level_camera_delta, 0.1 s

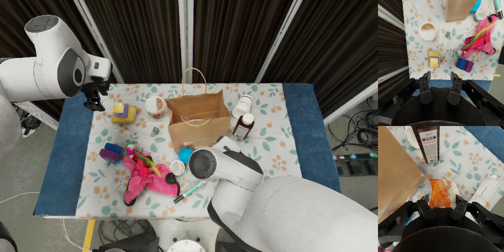R 111 801 185, 28 94 22, 71 -4 -71, 73. L -321 657 379, 0 100 -1, 0 -1 -100, 55. Camera 879, -2 92 39, 100 2 0

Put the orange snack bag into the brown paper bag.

R500482501488491513499 L500500500500500500501
